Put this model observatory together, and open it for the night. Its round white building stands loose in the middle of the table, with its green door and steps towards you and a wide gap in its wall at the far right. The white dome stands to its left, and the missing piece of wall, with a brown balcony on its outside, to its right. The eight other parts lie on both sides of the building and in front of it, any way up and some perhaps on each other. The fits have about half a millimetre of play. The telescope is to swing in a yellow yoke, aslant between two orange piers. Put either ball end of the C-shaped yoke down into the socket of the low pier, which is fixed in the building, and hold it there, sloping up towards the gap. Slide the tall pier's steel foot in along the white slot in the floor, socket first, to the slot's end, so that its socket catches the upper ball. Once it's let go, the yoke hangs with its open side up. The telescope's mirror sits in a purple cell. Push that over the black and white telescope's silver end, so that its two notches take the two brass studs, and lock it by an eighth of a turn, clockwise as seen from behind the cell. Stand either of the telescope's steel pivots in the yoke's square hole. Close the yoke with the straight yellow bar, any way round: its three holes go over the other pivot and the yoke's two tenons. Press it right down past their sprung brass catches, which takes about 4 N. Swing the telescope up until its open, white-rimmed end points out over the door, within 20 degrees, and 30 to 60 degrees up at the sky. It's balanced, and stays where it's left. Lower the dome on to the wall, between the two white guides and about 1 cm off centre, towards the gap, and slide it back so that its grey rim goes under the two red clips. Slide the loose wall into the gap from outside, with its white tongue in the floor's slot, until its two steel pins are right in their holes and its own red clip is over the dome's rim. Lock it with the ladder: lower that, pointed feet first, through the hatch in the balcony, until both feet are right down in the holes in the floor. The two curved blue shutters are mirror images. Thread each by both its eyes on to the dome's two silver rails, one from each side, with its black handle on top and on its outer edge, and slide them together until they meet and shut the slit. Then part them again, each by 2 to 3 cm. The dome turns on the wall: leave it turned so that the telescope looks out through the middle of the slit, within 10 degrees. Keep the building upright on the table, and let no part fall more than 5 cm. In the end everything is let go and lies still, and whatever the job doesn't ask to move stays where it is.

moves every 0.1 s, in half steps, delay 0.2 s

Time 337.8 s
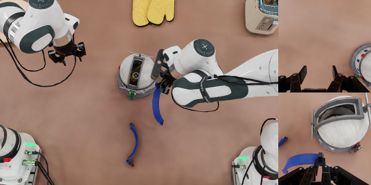C568 R524739357470595509526499597013e610604291 L429720375499600502595500531065e359601292

R493456542514494528490
R487460532512492525490
R490456538511492529490
R482456529509492525490
R481446542510492535490
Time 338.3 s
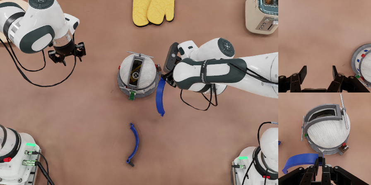C568 R529736366456589516528497596013e610604288 L429720375499600502595500531065e359601292

R478438552510490544490
R470440543509490537490
R470436550510490540490
R468438546510490540490
R467438543510490540490
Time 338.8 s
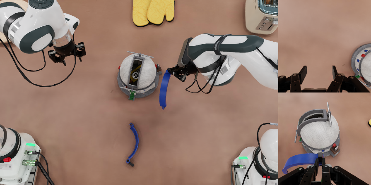C568 R535734372443580519530499595013e612604289 L429720375499600502595500531065e359601292

R467444548512490536490
R461448545511492534490
R455452539510492528490
R453458531508490523490
R446466527507490520490
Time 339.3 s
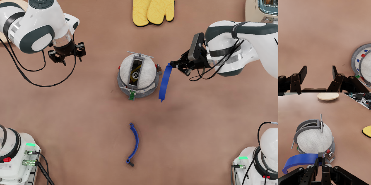C568 R537730379430568522531501595013e614604291 L429720375499600502595500531065e359601292

R443472525506490517490
R438478525506490517490
R441478524505492516490
R441480524506492515490
R441482524504492514490
